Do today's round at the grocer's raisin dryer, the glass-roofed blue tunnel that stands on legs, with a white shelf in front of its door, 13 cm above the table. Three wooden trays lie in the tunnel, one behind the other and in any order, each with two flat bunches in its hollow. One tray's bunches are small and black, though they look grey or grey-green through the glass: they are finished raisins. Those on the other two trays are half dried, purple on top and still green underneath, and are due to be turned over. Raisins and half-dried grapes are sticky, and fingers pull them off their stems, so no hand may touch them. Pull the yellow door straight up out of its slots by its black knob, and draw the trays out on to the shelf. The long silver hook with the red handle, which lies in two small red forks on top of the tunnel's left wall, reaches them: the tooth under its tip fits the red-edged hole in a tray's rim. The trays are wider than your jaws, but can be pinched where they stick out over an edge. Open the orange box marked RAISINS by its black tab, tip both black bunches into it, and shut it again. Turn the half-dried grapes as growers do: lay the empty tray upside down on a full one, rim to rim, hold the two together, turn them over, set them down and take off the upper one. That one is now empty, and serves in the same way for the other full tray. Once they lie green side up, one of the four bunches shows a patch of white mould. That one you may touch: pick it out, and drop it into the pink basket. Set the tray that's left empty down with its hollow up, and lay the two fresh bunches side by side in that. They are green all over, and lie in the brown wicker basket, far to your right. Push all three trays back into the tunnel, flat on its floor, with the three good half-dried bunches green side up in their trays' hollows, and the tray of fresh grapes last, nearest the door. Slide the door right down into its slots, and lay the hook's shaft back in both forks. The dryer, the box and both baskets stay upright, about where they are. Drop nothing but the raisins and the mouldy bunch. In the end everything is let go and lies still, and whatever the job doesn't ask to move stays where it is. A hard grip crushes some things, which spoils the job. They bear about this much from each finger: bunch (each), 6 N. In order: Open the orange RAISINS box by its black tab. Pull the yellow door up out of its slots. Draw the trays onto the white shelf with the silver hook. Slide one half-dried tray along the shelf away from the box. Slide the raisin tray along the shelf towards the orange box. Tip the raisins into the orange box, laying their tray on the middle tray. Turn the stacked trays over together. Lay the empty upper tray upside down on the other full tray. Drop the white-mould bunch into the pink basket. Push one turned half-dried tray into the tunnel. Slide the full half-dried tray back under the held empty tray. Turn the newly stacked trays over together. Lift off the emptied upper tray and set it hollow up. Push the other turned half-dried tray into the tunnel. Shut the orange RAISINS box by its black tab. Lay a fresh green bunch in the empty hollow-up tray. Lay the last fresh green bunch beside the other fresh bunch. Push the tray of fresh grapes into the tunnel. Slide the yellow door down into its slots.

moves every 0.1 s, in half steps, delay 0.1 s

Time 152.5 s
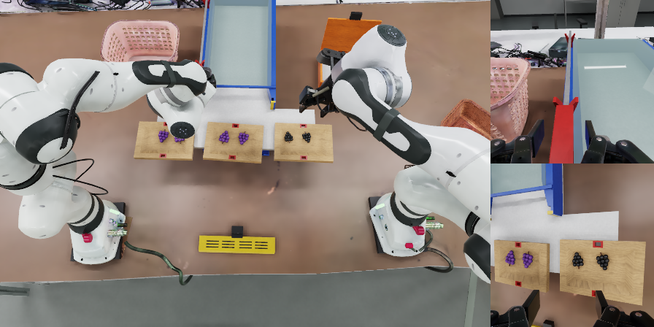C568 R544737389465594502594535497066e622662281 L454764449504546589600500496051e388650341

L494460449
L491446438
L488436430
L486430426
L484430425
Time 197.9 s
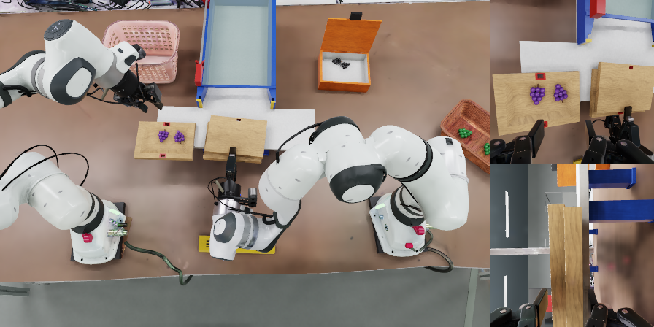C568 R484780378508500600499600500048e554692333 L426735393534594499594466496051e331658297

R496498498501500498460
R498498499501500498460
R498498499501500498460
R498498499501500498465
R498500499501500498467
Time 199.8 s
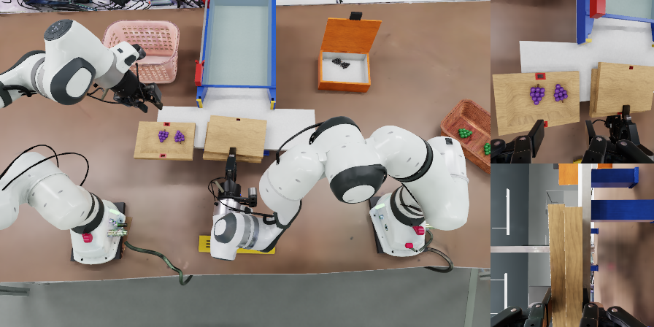C568 R484779378507499600501600500033e554691333 L426735393534594499594466496051e331658297

R501418498482508499490
R505406498471514498490
R514402499460520494490
R515400501454522493490
R515402501449522493490
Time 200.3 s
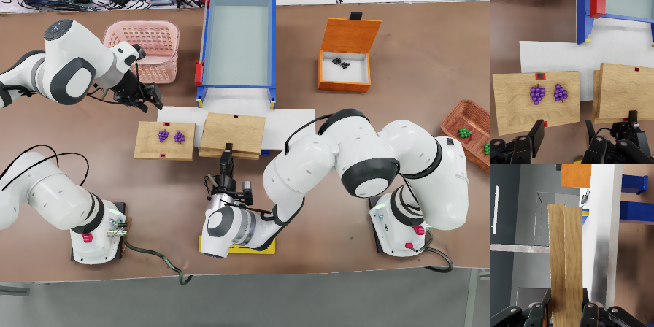C568 R481768377512511599507599488033e559683334 L426735393534594499594466496051e331658297

R515408501448524495490
R514416499448526499490
R514424496448526504490
R510436494451528510490
R508444493451530514490
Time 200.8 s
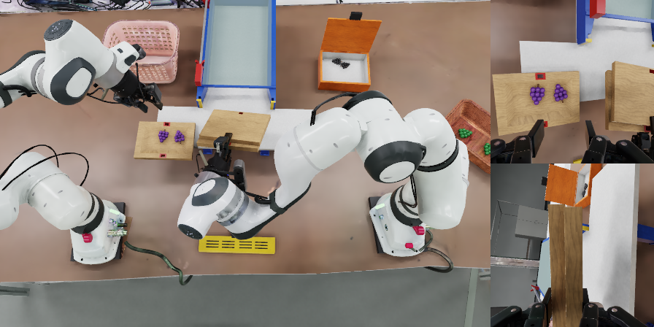C568 R482754377525539589508590458033e568672338 L426735393534594499594466496051e331658297

R507452492453532520490
R505456491454534523490
R503456490455534523490
R502454488455534523490
R502456488456534526490
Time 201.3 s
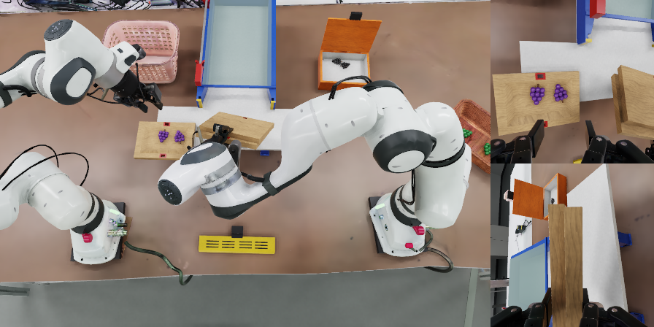C568 R483746377533563570491576436033e572668342 L426735393534594499594466496051e331658297

R500458487457534529490
R500462487461534534490
R502466488466534538490
R503470486471536541490
R509474484474538543490
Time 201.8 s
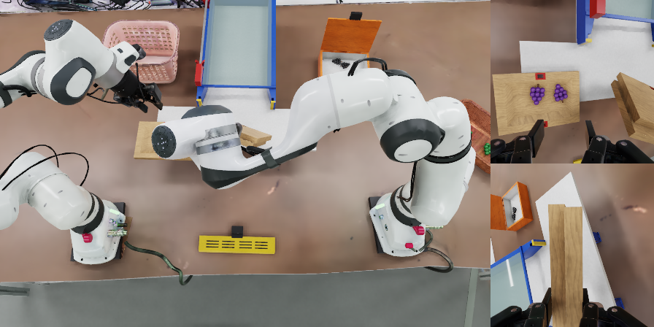C568 R481742376530583547469555423033e578665346 L426735393534594499594466496051e331658297

R514480483478540545490
R519482483481540544490
R521482482481542544490
R523482483481542544490
R525482484483540539490
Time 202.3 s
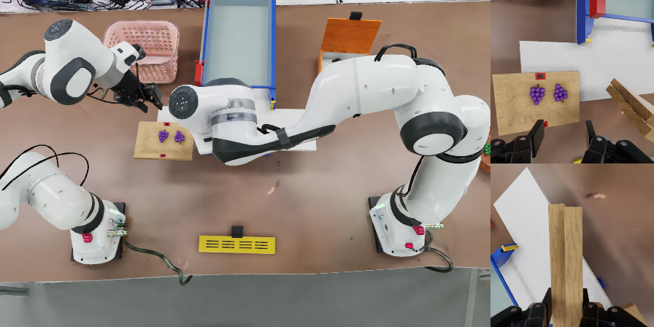C568 R479740375514595529444532423033e588658347 L426735393534594499594466496051e331658297

R526482487485536535490
R523484487492572535490
R521486486497608535490
R517488486499638536490
R511488488500650538490
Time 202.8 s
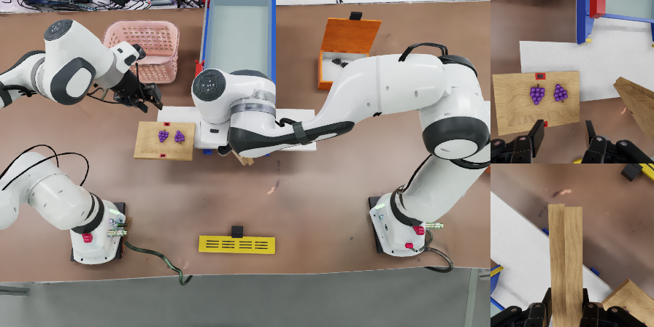C568 R480739375503597522416515447033e596653343 L426735393534594499594466496051e331658297

R508488490500656538490
R507486492500658538490
R506484489500660538490
R504484489499660540490
R504484489499660540490
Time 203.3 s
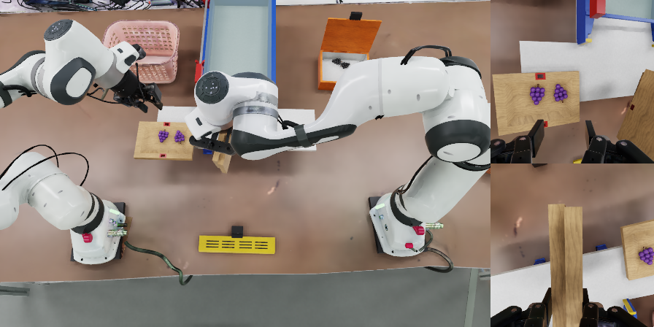C568 R481739375503597522406495534033e597652342 L426735393534594499594466496051e331658297

R506484489499660540490
R507486492505618537490
R506490494512576532490
R506496497524544531490
R511498504536532531490
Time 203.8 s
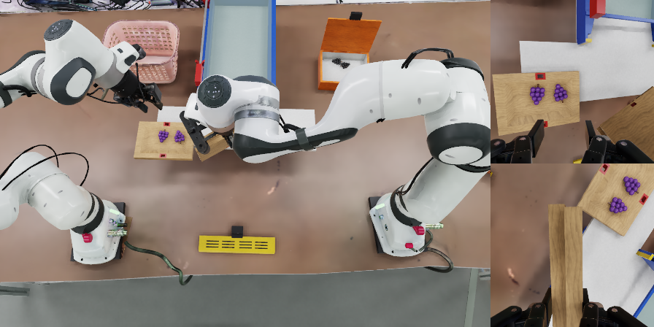C568 R480740374499597524453478585033e598652340 L426735393534594499594466496051e331658297

R515500506542526532490
R519500506544522533490
R519502508544522533490
R519502511545522531490
R518506510545522529490
